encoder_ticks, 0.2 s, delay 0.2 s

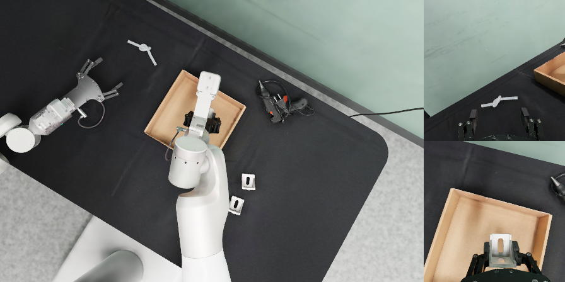R joints 59 8 -53 -61 83 60 -44, 611 -39 81, 47 15 -87, 29 -96 -1, 35. L joints -11 36 26 -81 -14 -7 1, 577 232 82, 94 -30 -13, -33 -88 -35, 70. Camera 512 -116 889, 6 4 -100, 51 -86 0
2719,2143,1443,1356,2996,2727,1545,35,1928,2454,2347,1126,1893,1970,2059,70

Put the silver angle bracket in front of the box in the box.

2739,2099,1390,1468,2990,2641,1569,0,1928,2454,2347,1126,1893,1970,2059,70
